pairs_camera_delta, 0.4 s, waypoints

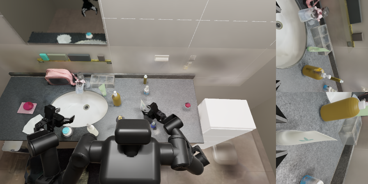R 61 141 1259, -62 -26 74, 69 -63 36, 52. L -453 130 989, 33 -37 87, 91 38 -18, 107. Camera 1235, 2 -48 -87

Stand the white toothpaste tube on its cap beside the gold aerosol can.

R: position x=-8 y=+5 z=+26 rotation rx=-1.4 ry=+0.9 rz=-0.4 grip=+1
